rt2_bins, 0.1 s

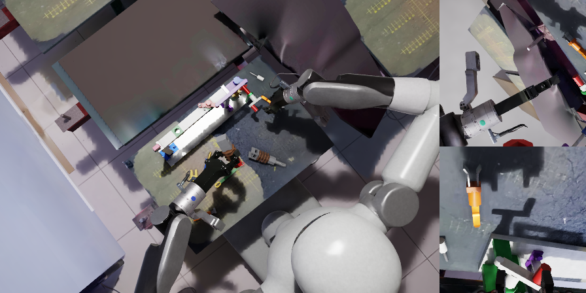R 408 -212 108, 21 27 -94, -38 91 18, 33. L 360 4 281, 15 -94 -29, 61 33 -72, 38. Camera 329 67 1302, 6 -5 -100, -63 -77 0

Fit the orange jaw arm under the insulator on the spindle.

0 128 126 124 124 129 127 136 128 128 128 128 128 128 255
